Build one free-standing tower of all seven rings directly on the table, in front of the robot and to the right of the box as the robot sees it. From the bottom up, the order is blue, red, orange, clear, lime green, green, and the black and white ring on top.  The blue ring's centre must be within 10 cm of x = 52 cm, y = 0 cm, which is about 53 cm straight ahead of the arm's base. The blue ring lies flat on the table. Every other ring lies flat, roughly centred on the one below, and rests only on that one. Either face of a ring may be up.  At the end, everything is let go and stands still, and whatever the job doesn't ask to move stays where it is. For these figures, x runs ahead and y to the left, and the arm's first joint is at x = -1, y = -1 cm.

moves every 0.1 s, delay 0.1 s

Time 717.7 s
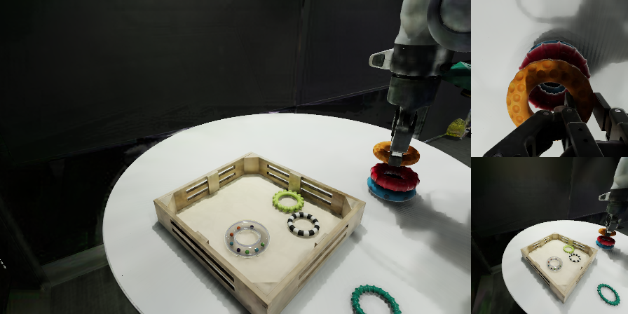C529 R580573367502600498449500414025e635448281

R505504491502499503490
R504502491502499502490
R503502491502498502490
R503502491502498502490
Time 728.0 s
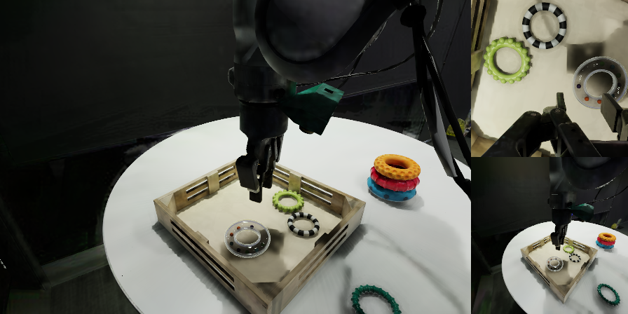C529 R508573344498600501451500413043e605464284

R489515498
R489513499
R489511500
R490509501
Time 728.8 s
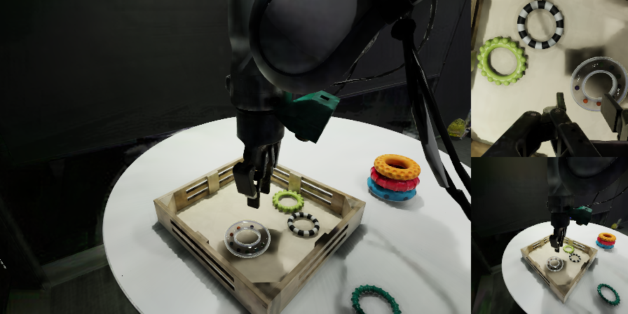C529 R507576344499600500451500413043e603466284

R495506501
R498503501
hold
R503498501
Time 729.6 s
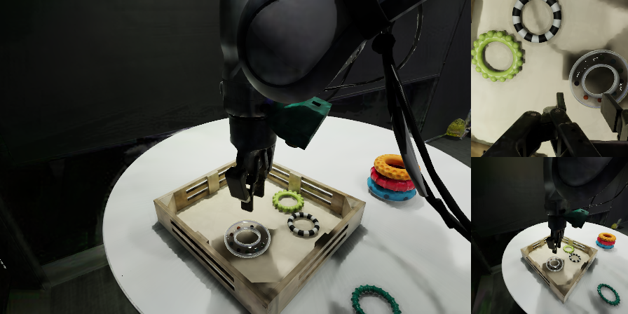C529 R505578344500600500450500414043e601468285

R502498498
R502498499
R502498499
R502498499
R502498499
R502499499
R502500499
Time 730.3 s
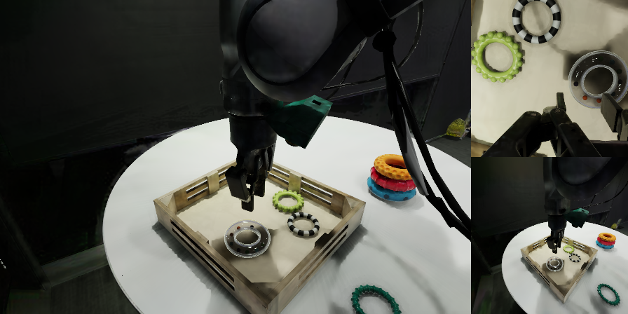C529 R505577344500600500450500413043e601468285

R502501499
R502501499
R502501499
R502512498
R501522498
R500522499
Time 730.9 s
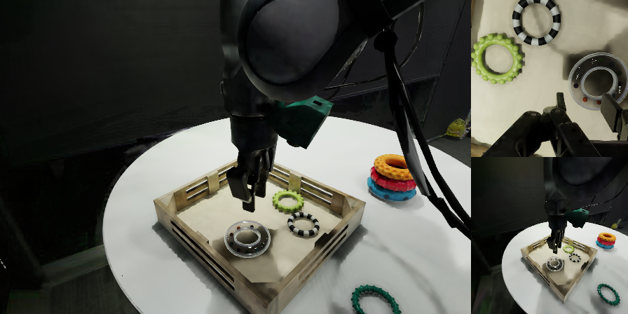C529 R506578344501600500450500414043e601468285

R496524501
R493525503
R492525503
R491524503
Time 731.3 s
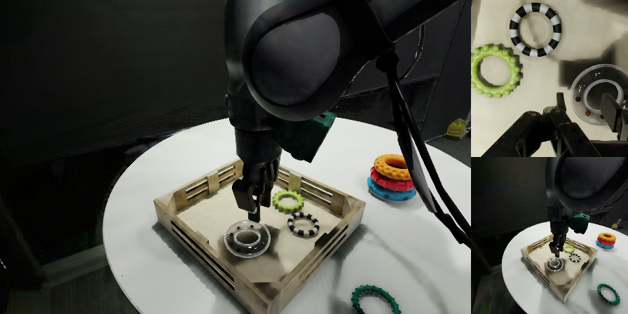C529 R508583343502600499450500414043e600469285

R490521503
R490517504
R490516504
R490515503
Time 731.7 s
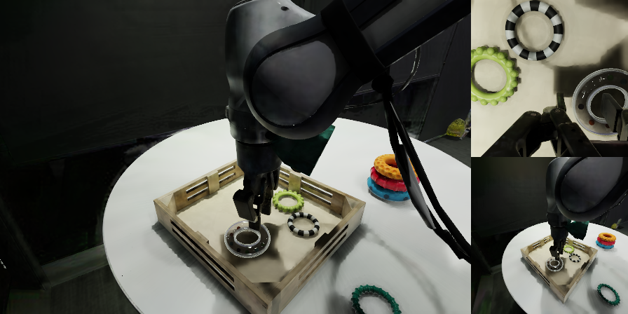C529 R508588343502600499450500414043e599470286

R490516503
R490516503
R490513503
R490511503
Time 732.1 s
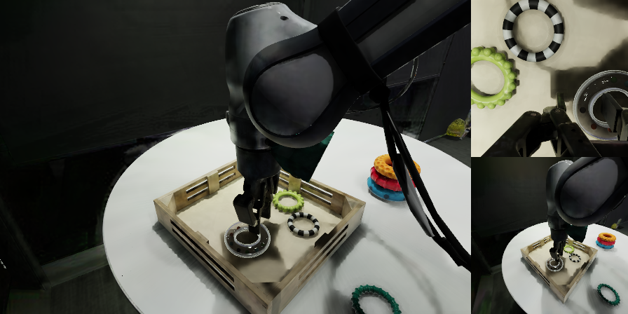C529 R508590343502600499449500414043e598471286

R490508503
R490507503
R490507503
R490507503
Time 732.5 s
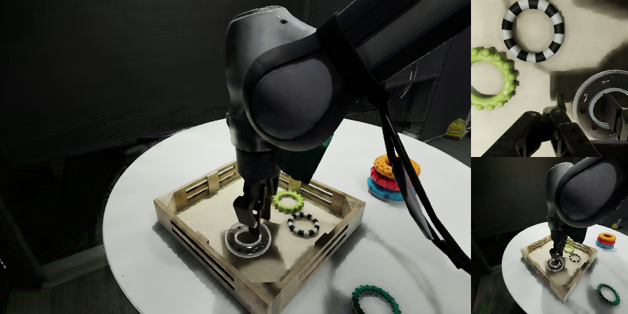C529 R508591343502600499449500414043e598472286

R492507502
R494505502
R496502502
R497500502
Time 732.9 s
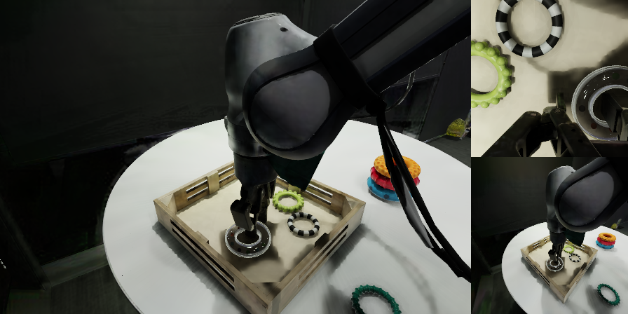C529 R506593343500600500450500414043e597473286

R498498502
R498498502
hold
hold
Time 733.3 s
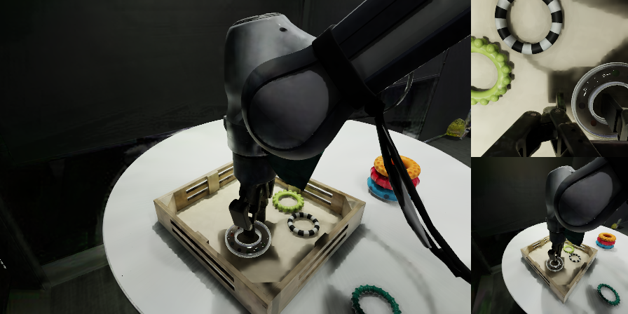C529 R505592343499600501450500414043e597473286

hold
hold
hold
hold
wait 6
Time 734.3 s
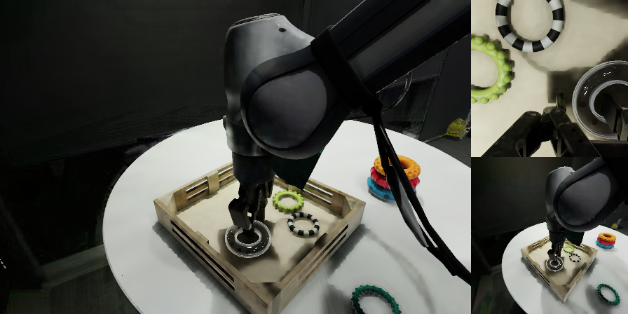C529 R505592344499600500450500413043e597473287

hold
hold
R501500500500500499460
R501500500500500500460
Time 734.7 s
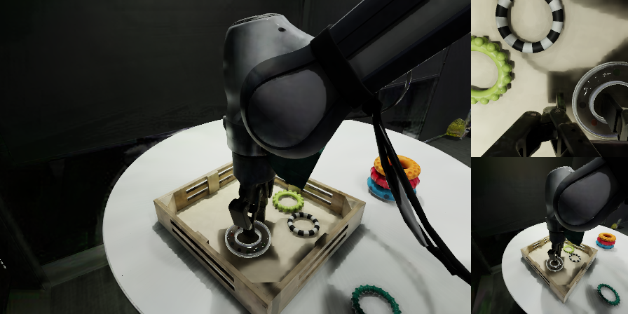C529 R505592344500600500450500413041e597473287

R500500500500500500460
R500500500500500500470
R500500500500500500477
R500500500500500500477
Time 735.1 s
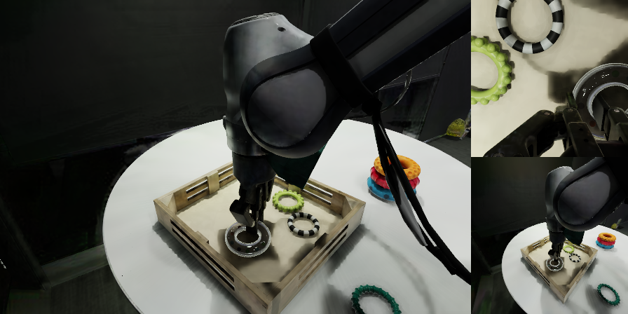C529 R505592343500600500450500413023e597473287

R500500500500500500477
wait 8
R500490500
R500480500
R501459501
R503440500
R516428504
R528424508500501500490
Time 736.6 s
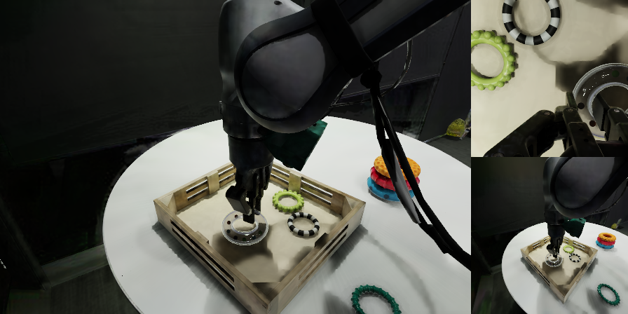C529 R504583344500600499450499413023e599470286

R541441513
R550461516
R555478515501501499490
R545491508
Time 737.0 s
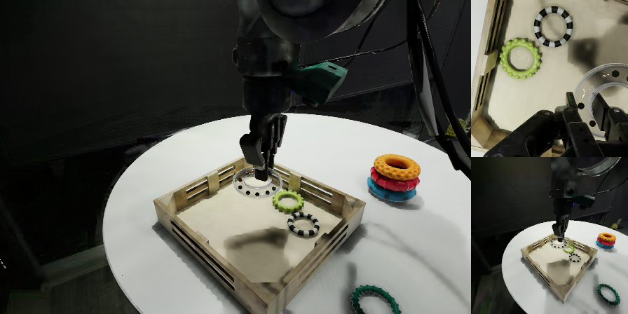C529 R512565349499600499449499414023e607463284

R545497506
R546498507501501499490
R550498511
R541497510
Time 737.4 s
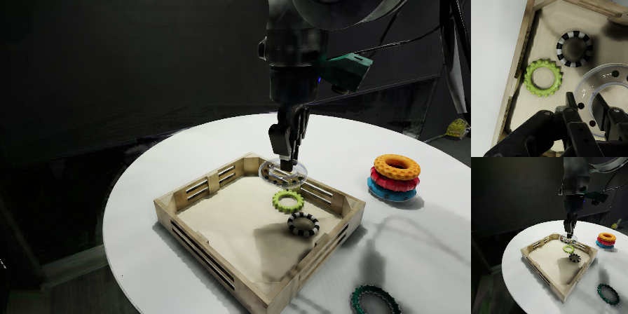C529 R523564353501600498448498414023e613458284

R543497511503501501490
R544497511503500502490
R548498513504500502490
R540498510503500501490
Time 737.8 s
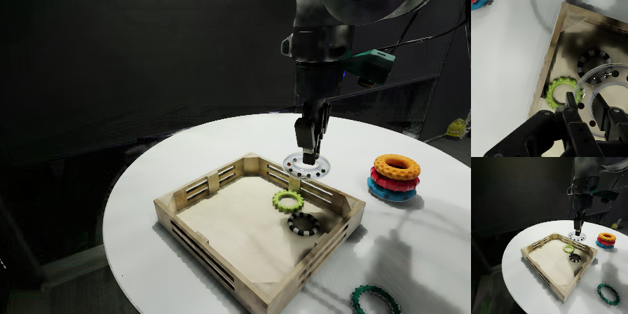C529 R535564357501600497447498415023e618456284

R542497510503500501490
R543497511504500501490
R548497513504500501490
R540498510504500501490
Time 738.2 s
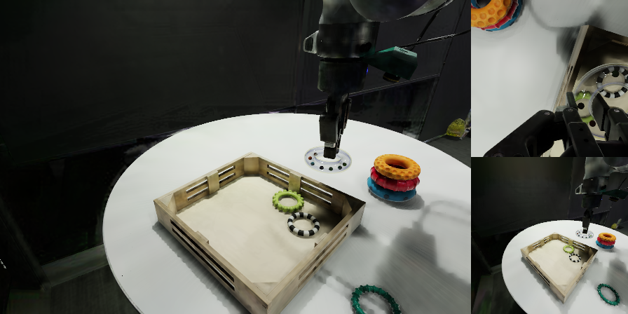C529 R545563362501600497447498416023e623453284

R541497510504500501490
R543498511504500501490
R548498513504500501490
R540498510504500501490
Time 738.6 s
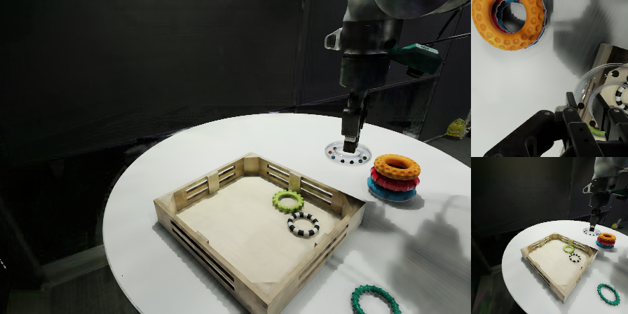C529 R556563366501600497446498416023e627451283

R541498511504500501490
R542497511504500501490
R547498513503500501490
R538498510503500500490
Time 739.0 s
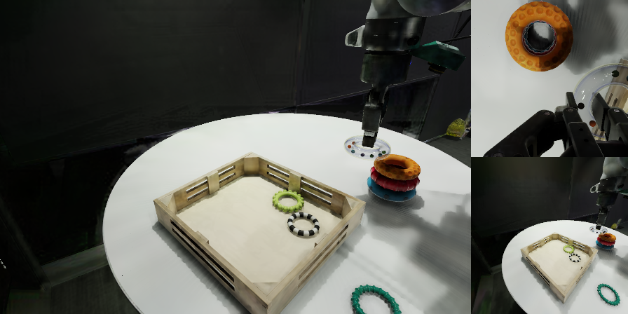C529 R567563370500600497445498417023e632449283

R539500510504500500490
R536502509504500500490
R535503508504500500490
R533503508504499501490
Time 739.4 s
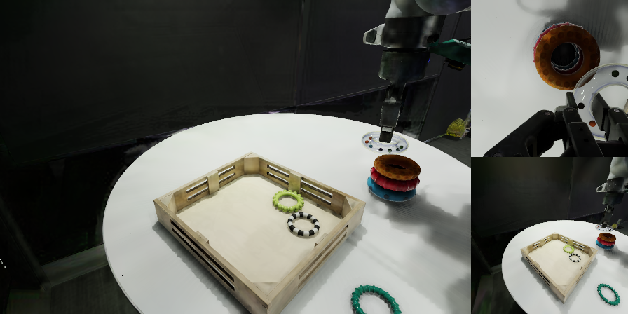C529 R578563375501600497444498417023e635449283

R529502506504499501490
R522504504504499501490
R517506501503499500490
R513508500503499500490
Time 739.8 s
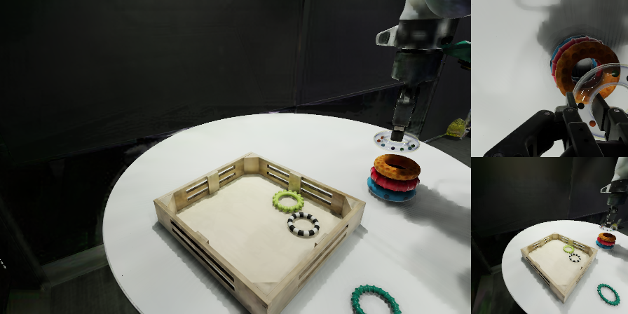C529 R585564377500600497444498417023e637448283

R511508500503500500490
R510509501504500501490
R510510502504500501490
R511510502503499501490
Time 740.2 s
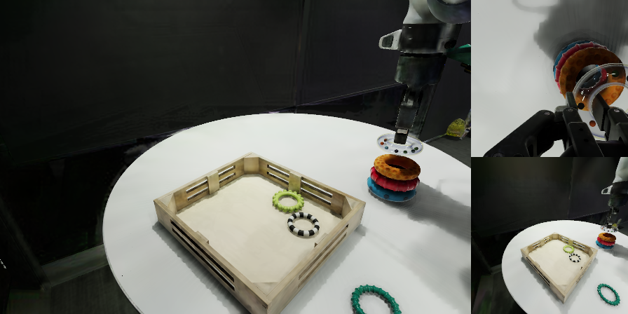C529 R587566377500600497444498417023e637448283

R509508501
R506506501
R504504501503500500490
R503504501503500500490
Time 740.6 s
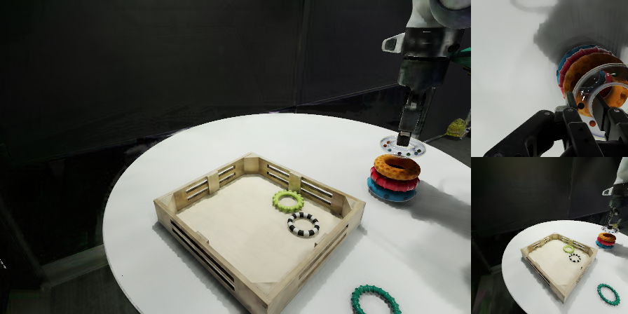C529 R589567378500600497445498417023e637448283

R503503500
R503502500
R503499500
R502498499
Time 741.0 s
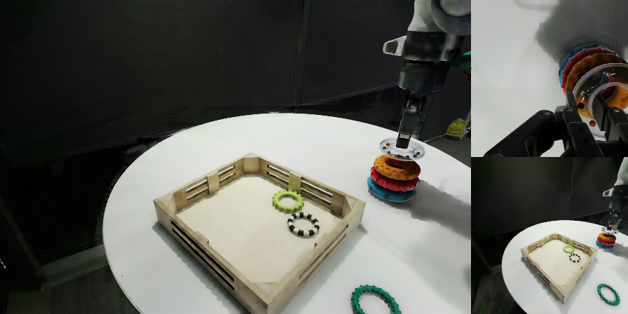C529 R589569378500600499445499417023e637448283

R501497499
R500497498
R499497498
R500498498
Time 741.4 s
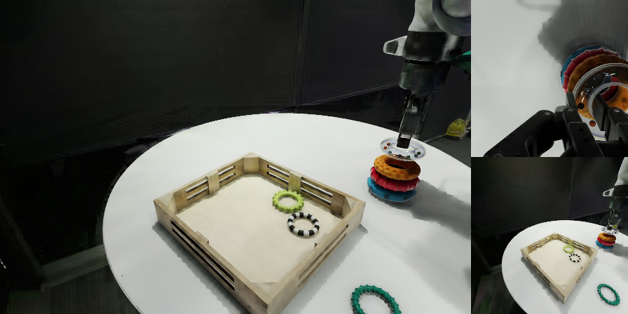C529 R589569378500600500445500416023e637448283

hold
hold
hold
hold
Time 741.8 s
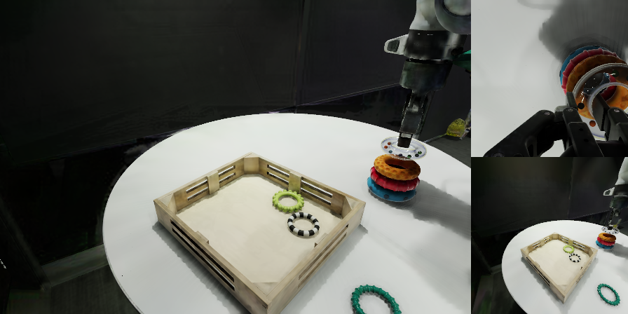C529 R590568378500600500445500416023e638448283

hold
hold
R499504500
R499507500
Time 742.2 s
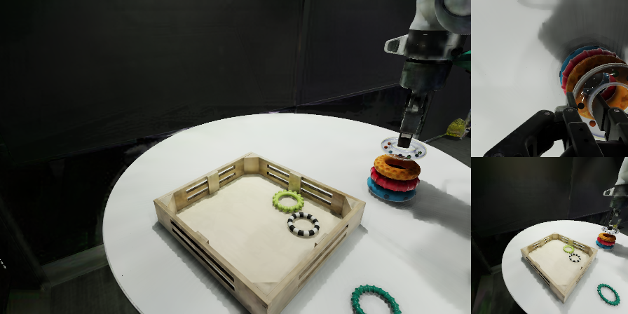C529 R590568378500600500445500417023e638448283

R498509500
R498511501
R497512502
R497514503
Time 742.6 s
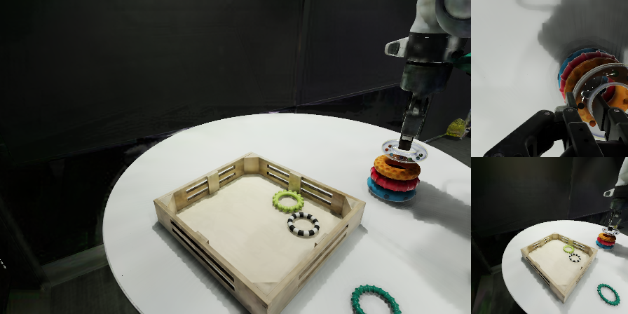C529 R590569377501600500445500417023e638448283

R497512504
R497510504
R496507504
R496506504
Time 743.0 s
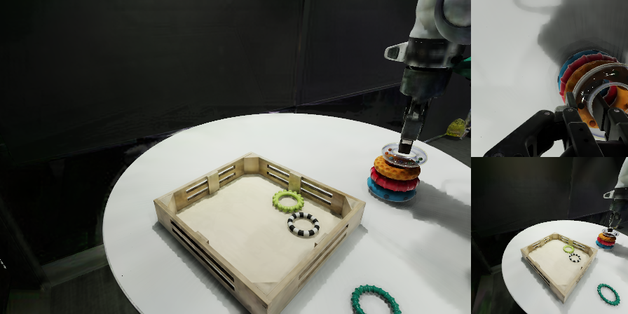C529 R590571377501600500445500417023e637448283

R496505504
R496505504
R496505504
R497504503
R497502503
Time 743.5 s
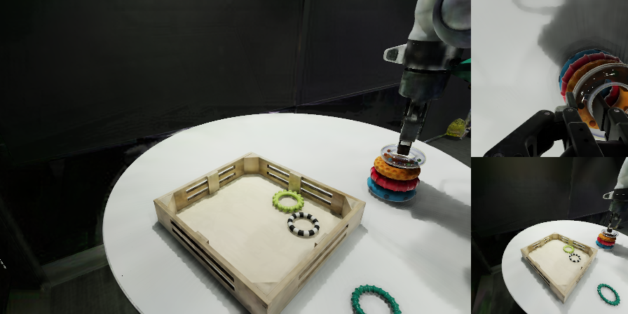C529 R590572377501600500445501417023e637449284

R497500502
R497498502
R497498502
R499499501
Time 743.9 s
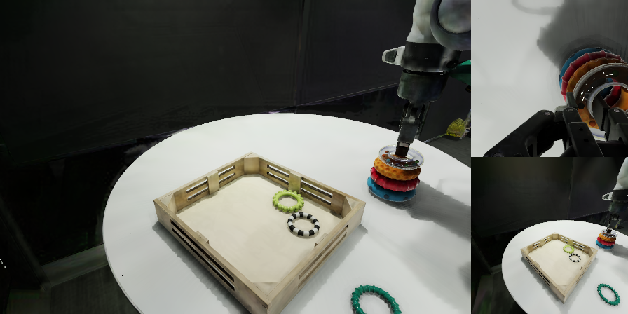C529 R589573377501600500444500417023e636449284

hold
hold
hold
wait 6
R500499499500500500518
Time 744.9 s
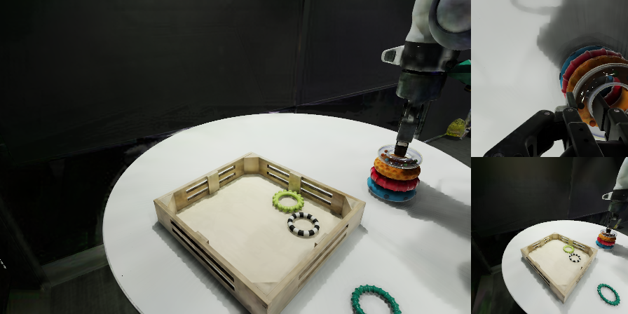C529 R589573378500600500444500417023e636449284

R500499499500500500518
R500499499500500500518
R501499499500500500511
hold
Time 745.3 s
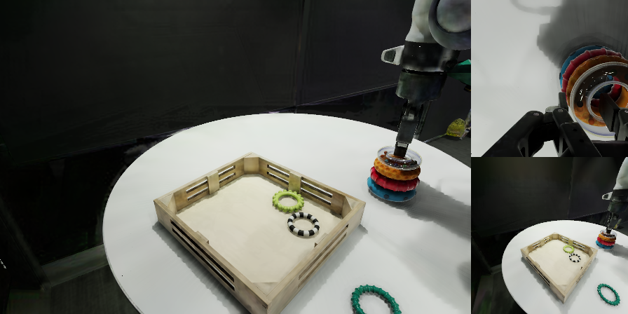C529 R589573378500600500444500417040e636449284

hold
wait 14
R500488499
R500475499
R486472496500500500490
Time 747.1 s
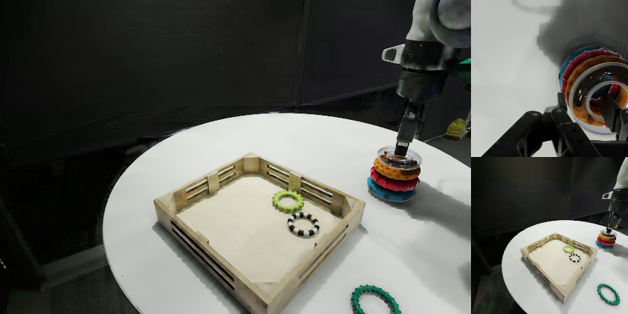C529 R589572377500600500444500417041e637449284

R472473493500500500490
R463479491501501499493
R455490489
R452499489501503498500
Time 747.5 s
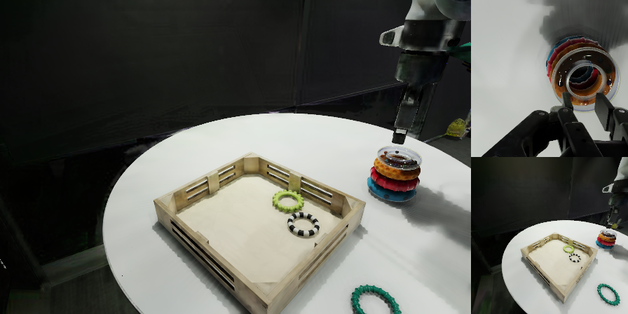C529 R583564375498600499445498416031e638447281

R451505490501504498500
R462508496501504498500
R461510498500504497500
R458511498500504498500
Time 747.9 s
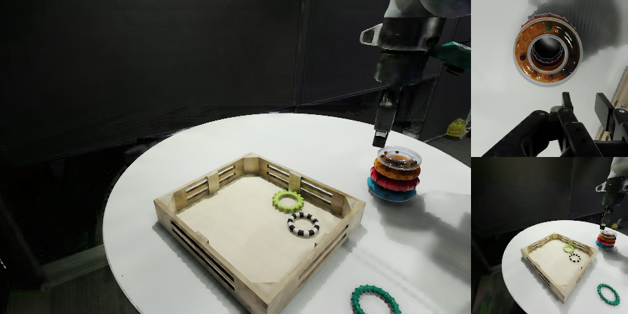C529 R570563369498600500445499417031e635448280

R452511496500504498500
R458510497500504498500
R456510496500504498500
R454510495500504499500
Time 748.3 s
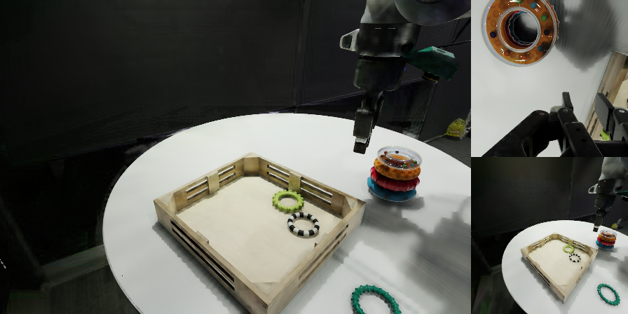C529 R560564367499600500444499417031e630450282

R449510494500504499500
R457510495500504499500
R455511495500504499500
R453511494499504499500
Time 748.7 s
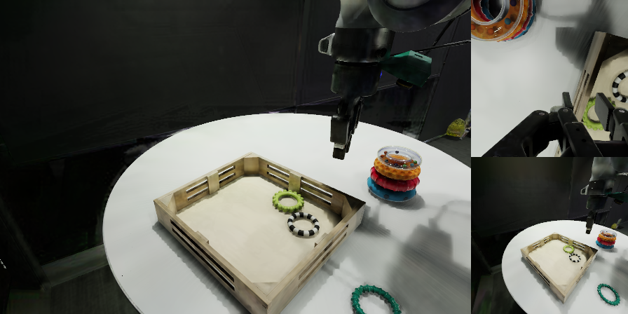C529 R549565363499600500443500418031e625452283

R448512493499505499500
R456511495499504499500
R455514494500504499500
R457517495500504499500
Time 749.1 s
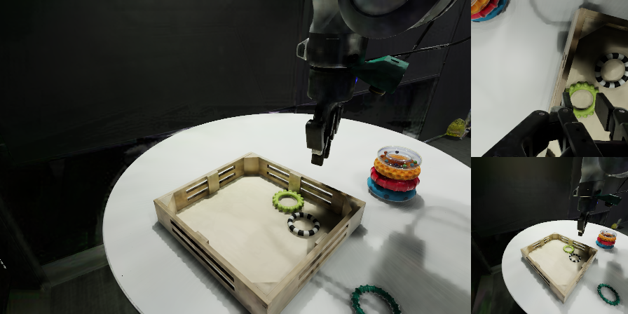C529 R538566360499600500442500418031e619455284

R458517495500504499500
R461517495499504499500
R467515497499504499500
R474517499499504499500
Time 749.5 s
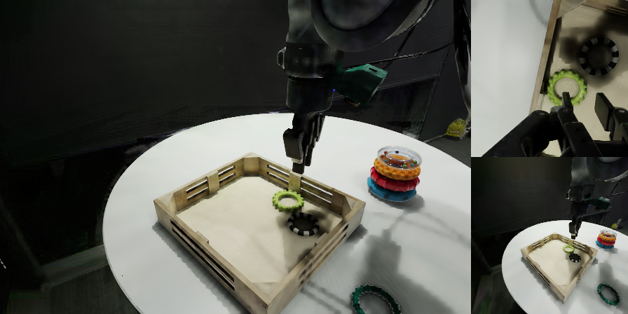C529 R529569358500600500442500419031e614458286

R479518500500504500500
R483519500500504500500
R484518500500503500500
R484517501500503500500
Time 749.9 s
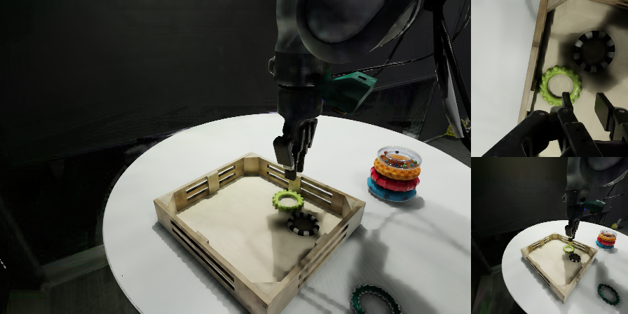C529 R526572357500600500441500419031e612460286

R483517501500503501500
R483517501501503501500
R483516501501503501500
R484513502501503501500
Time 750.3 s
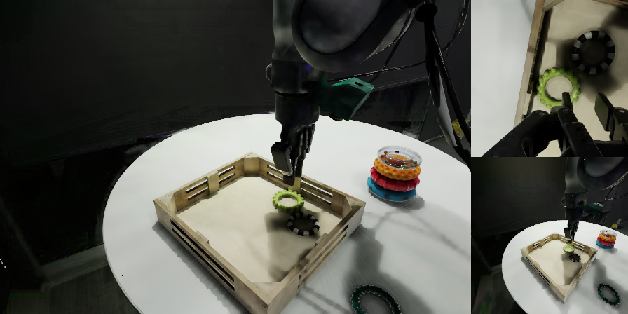C529 R525574357501600499441500419031e610462287

R484511503501503502500
R485509503501503502500
R486509503501503502500
R486509503501503502500
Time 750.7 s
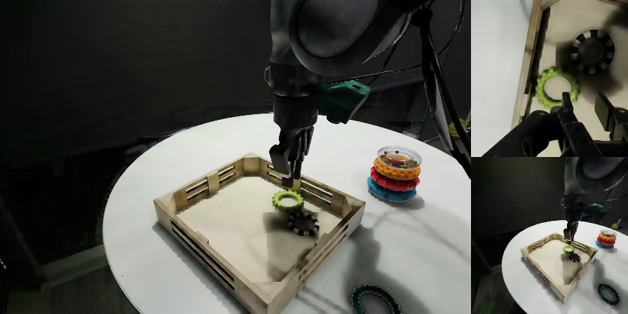C529 R524575357501600499441500419031e609462288

R488509503501503501500
R491507502
R495504501
R498500501
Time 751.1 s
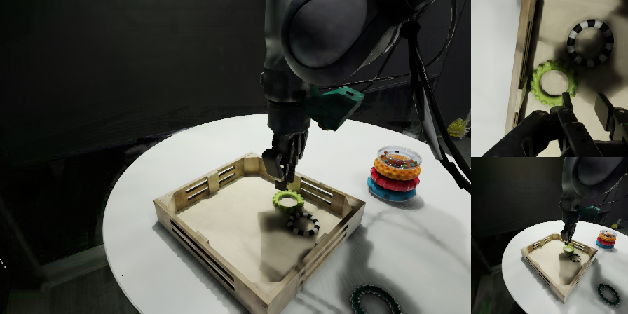C529 R521578357500600499439500421031e607464288

R501498501
R502497501
R503498500
R504498500
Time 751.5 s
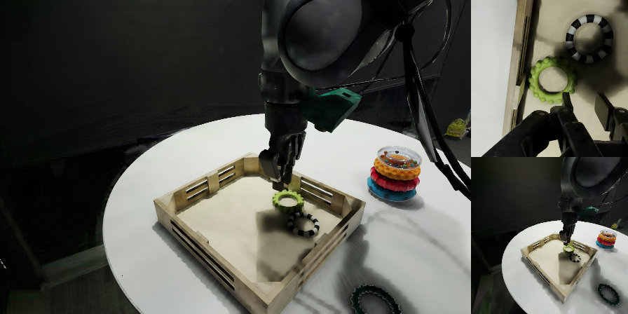C529 R520578357500600500439500421031e607465288

R504499499
R503499499
R503499499
R503499498
R503499498
R502499498
R502499498
R502499498
R502499498
R502499498
R503499498
R502499498
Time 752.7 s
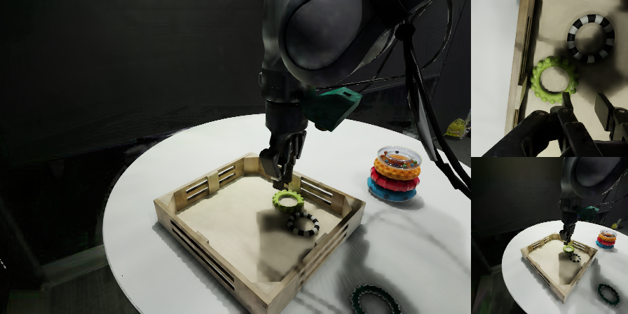C529 R521578358500600500438500421031e607465288

R502500498
hold
hold
hold
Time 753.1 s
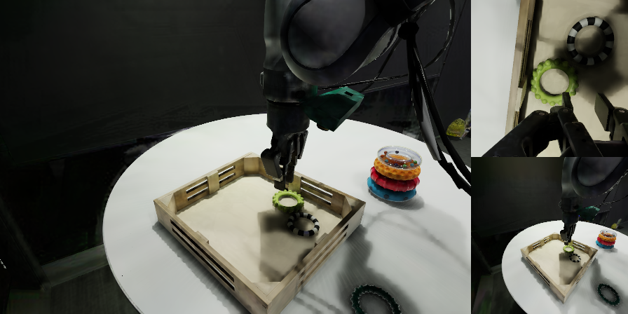C529 R521578357500600500438500421031e607464288

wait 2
R500511500
R500521501
R500521501
R497525503
R494526505
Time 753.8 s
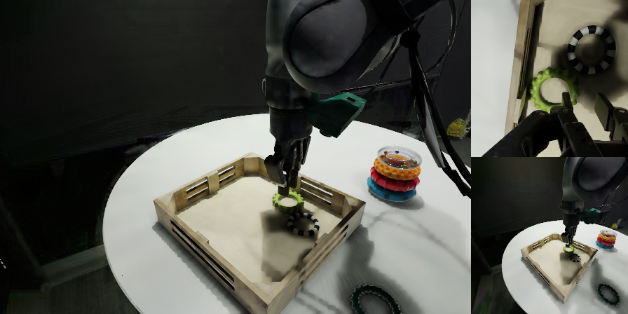C529 R523581356502600498438500421031e607465288

R492526506
R492525506
R491522506
R491518506502499502500
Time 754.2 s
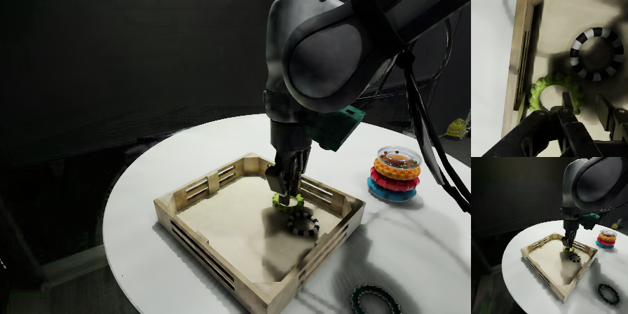C529 R523586356502600498438500421031e605466289

R491516506502499503500
R492515506501499503500
R492516506
R492516506
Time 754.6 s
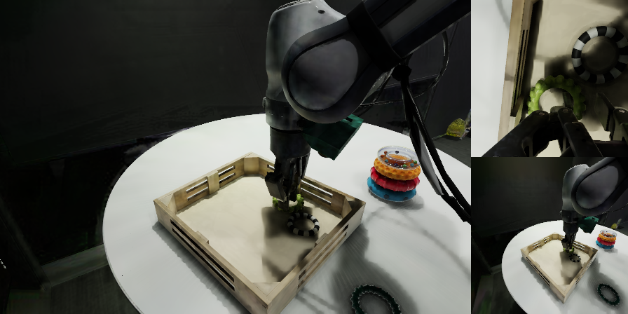C529 R523589356502600499438500421031e604467290

R492513506
R492511506
R492509506
R492507506
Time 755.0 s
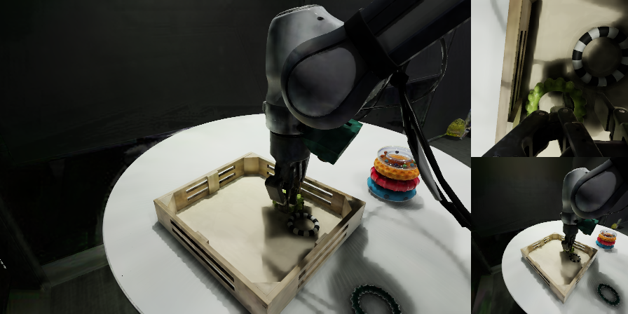C529 R523591356502600499438500421031e604468290

R492507506
R493507505
R495506504
R496503503
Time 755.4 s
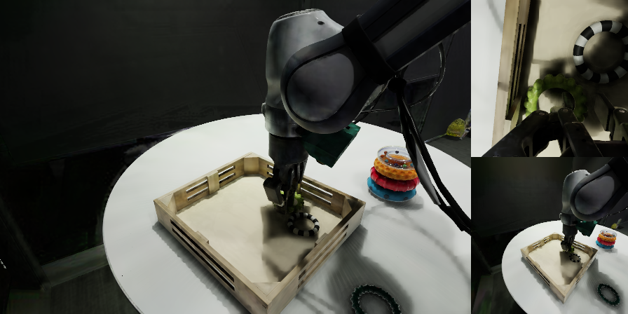C529 R522592357500600499439500421031e603469291

R497500503
R497498502
R498498501
hold
